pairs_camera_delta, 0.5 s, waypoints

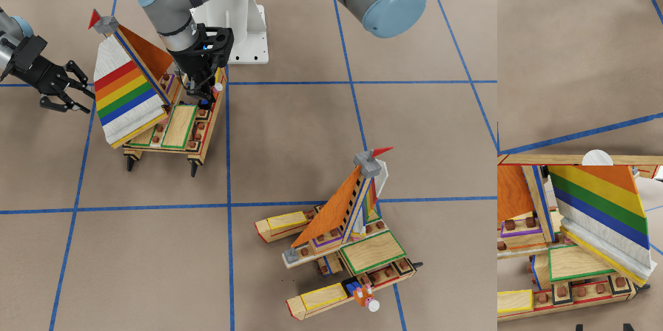R -408 -160 821, 72 49 49, -35 87 -35, 40. L -91 -180 800, 25 45 86, -20 89 -40, 28. Camera 816, 5 -41 -91

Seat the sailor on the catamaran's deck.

R: position x=+0 y=+0 z=+0 grip=-1 | L: position x=+2 y=+3 z=+5 rotation rx=+0.0 ry=+0.0 rz=+0.1 grip=-28
